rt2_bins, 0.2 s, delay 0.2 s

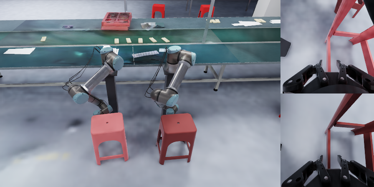R -316 -311 144, -15 -11 -98, -98 -8 16, 58. L -288 345 139, -13 -31 -94, -98 -12 17, 58. Camera -1540 59 1745, 77 -3 -64, -4 -100 0

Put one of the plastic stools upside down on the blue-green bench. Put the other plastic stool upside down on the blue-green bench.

0 127 128 124 128 128 128 88 128 127 124 128 128 128 88
